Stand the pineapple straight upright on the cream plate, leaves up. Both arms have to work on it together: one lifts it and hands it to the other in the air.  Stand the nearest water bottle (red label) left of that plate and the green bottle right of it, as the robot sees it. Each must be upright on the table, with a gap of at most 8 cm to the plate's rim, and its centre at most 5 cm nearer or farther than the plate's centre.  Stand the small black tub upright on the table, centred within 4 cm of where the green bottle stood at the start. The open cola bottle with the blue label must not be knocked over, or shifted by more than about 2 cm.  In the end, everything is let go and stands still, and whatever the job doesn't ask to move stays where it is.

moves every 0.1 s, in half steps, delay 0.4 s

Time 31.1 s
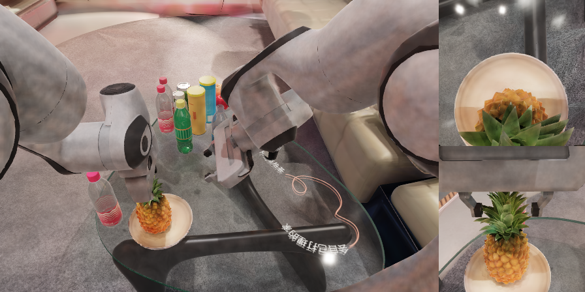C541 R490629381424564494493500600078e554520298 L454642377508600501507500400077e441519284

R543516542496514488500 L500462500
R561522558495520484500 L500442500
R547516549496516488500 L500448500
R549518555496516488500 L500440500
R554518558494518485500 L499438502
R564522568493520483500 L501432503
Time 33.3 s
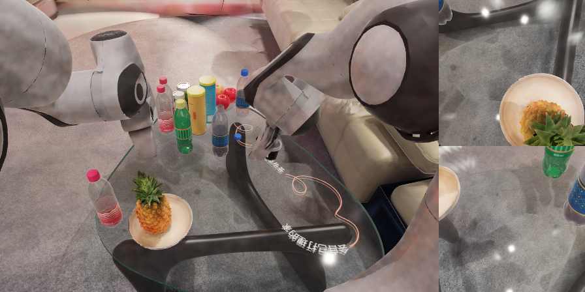C541 R528642415456589511536506593078e558527316 L454619396512599508530504405077e440519284

R545518555496516488500 L505516599502474488500
R548520558494518487500 L505520599503472486500
R550522563494520485500 L504520602503470486500
R561522571493522483500 L505520611503466484500
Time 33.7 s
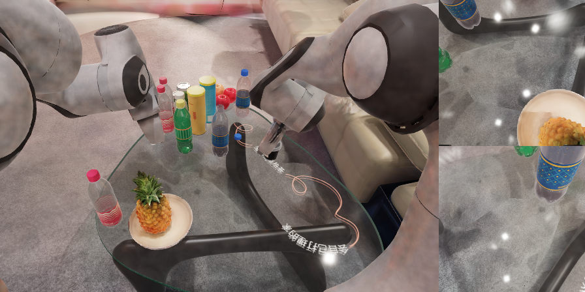C541 R537645422464593512545505589078e559529322 L454620408514598512541505409067e439521293

R546518558496516488500 L505520592502472488500
R545524555494518487500 L505522597503472486500
R544532553492520485500 L505524605503468486500
R547534554491522482500 L507524612503466484500
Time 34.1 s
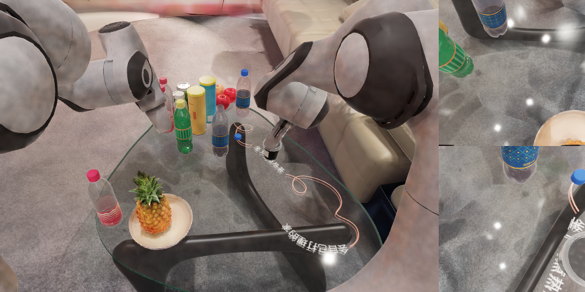C541 R544647429472595513552504585078e559532326 L455620417516598515551505414062e438524301

R535528546492518485500 L507524597503474486500
R526536536494512492500 L508526589502476488500
R518538527497508497500 L509526581501478490500
R516540522 L506524576501478490500
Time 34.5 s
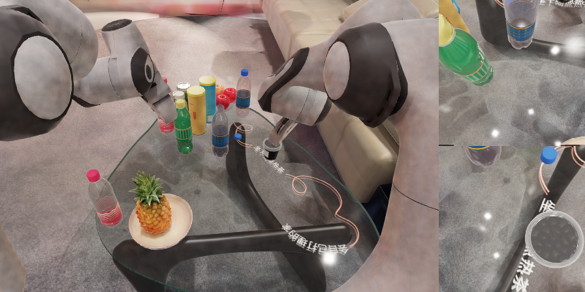C541 R552652437482598513561501579078e558537332 L455621430518596520564504423062e437528310

R516536520 L506522570501482490500
R514530520 L504520563501484492500
R513524519 L502520556503486492500
R513518517 L502520549503488492500
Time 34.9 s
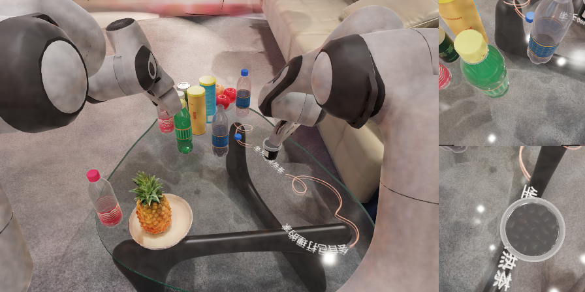C541 R555657440487598512565500576078e557541337 L455623439519595523571503430062e437532317

R513516517 L504520546502488494500
R514516515 L504520544500488494500
R514516515 L504520544500488494500
R512512515 L502518539500490494500
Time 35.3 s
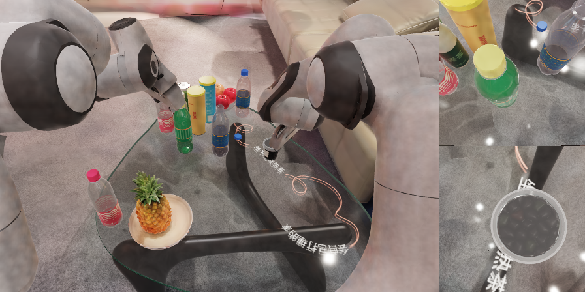C541 R556662441488599511565499576078e557544340 L455623444520595525575502434062e437534321

R511506512 L502518532500492494500
R509502511 L501518528499494496500
R509498511 L501518523499494496500
R507498511 L501518522499496496500
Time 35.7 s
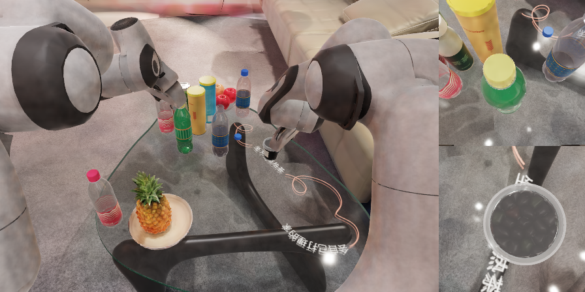C541 R557664442488599511565499576078e557545341 L456624447520594526577502436062e437536322

R508498509 L501516522499496496500
R506500508 L502516518
R503500505 L502512513
L501506509
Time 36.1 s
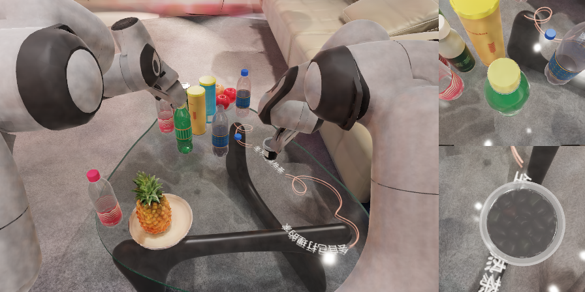C541 R557664442488599512566499575078e558546342 L456624448520594526578501437062e437537324

R496500501
R496500499 L500496500
R496500499 L499494497
L499496496
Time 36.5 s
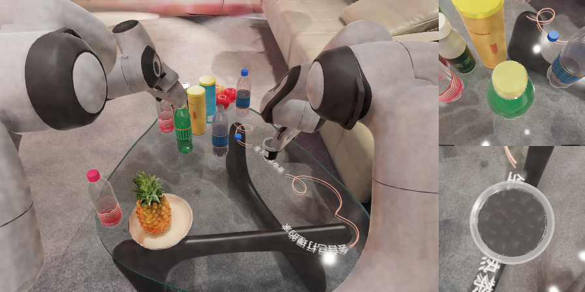C541 R558664443488598512566499575078e558547342 L456626450521594526578500438062e437538326

L499498496
L500498494
L500498494
L500498494
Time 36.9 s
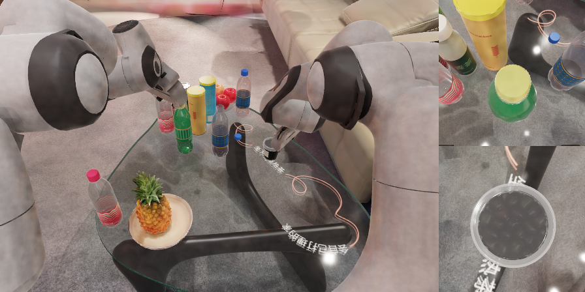C541 R558664444487598512566500575078e559547342 L456626451521594527579500438062e437539326

L500498494
L498498493
R491520508 L509510510
R483542520 L521522524
R474552527 L530532535
R470558534 L534540549
R466544539 L530542554
R465528541 L525542557
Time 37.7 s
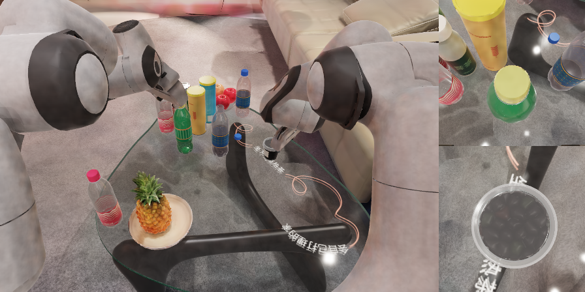C541 R557666444486598512566500575078e558548344 L457626451521594527578500438062e438540327

R466512539 L518536553
R467504535 L513530549
R471500528 L507524540
R478500522 L506520534
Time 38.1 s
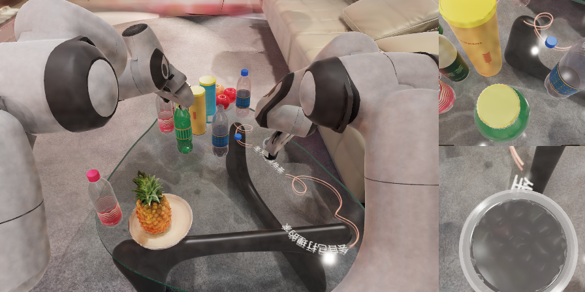C541 R554672447486598510564501577078e558553347 L462630454522594526578499438062e439542330

R487502515499506497500 L501516528
R492502510499506497500 L499512523
R496502507499504496500 L496510518
R496502505499504496500 L497510516
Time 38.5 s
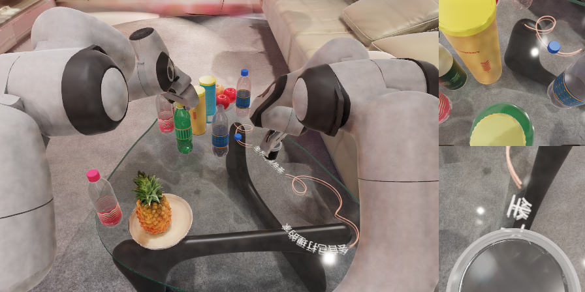C541 R549673451485598512564501577078e556556349 L464633458523594526578498438062e440547334

R497500503499504496500 L496510513
R497500503499504496500 L498510512
L499508508499500502492
L501504504499500502492
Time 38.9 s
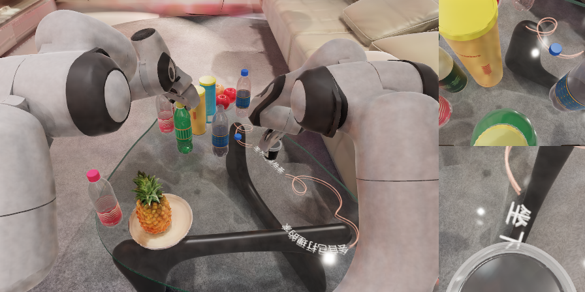C541 R549673452485598512564501577078e555557350 L465634460522594527579499438062e440548335

L499500502500500500484
L501496498498500499484
L499496497498500499484
L499498496498500499484
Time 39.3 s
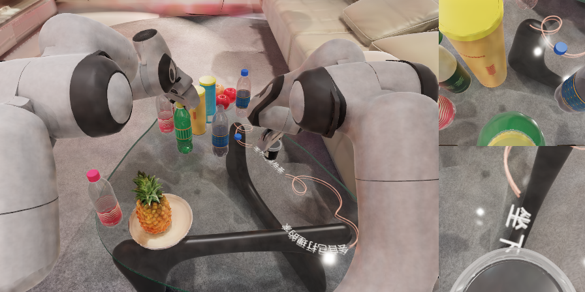C541 R548673453485598512565501576078e555558350 L464635461521594527579500438053e440550336

L499498497500500500492
L499498497500500500484
L499498497500500500492
L499498497500500500492
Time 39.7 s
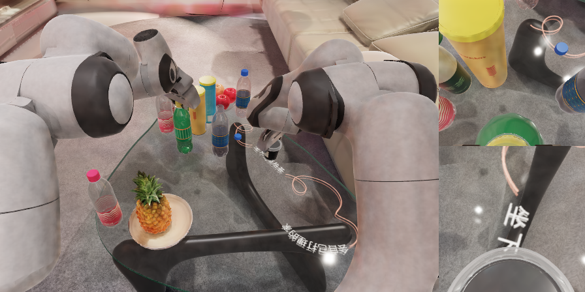C541 R548673453487598512566500575078e555558350 L464635462521594527579500438031e441550337

L500480494500500500492
L499464491
L499454489
L499444489
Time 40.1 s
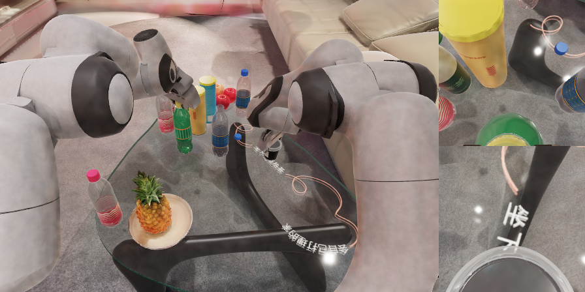C541 R548673453487598512566500575078e555558350 L464635462521594527579500438030e441550337

L499440489
L499442489
L499446489
L499450489
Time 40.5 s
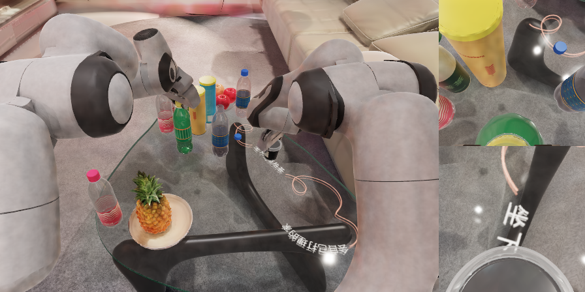C541 R548673453487598512566500575078e555558350 L465634461521594526579500438030e441549336

L498452489
L498452489
L498458489
L499464489
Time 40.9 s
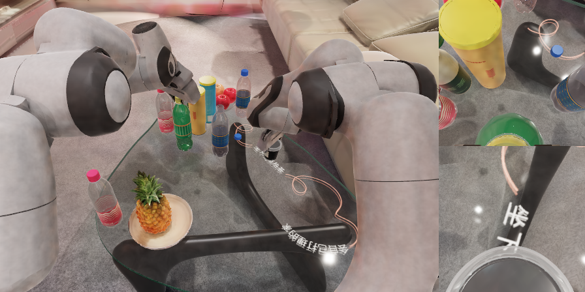C541 R548673453487598512566500575078e555558350 L465630461521594526579500438030e441548335

L499470491
L499472491
L499474491
L499474491
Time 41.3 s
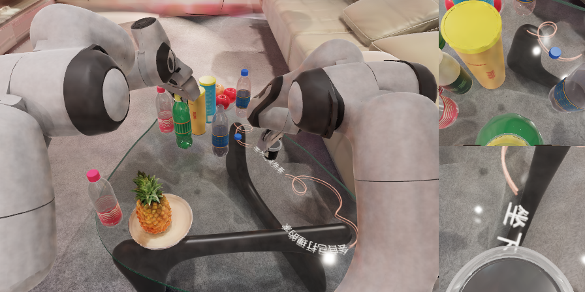C541 R548673453487598512566500575078e555558350 L465627460521594526579500438030e440547334

L499476491
L499482491
L499492491
L499500491
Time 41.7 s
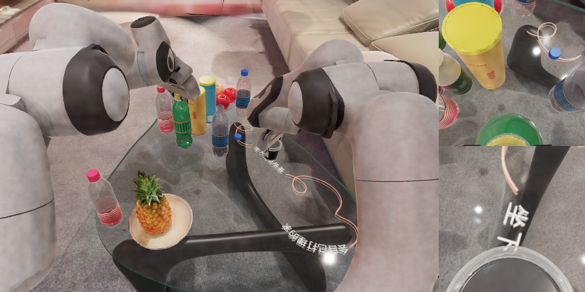C541 R548673453487598512566500575078e555558350 L465626461521594526579500438030e440546334

L497506495
L498506499
L499502502
L499500504
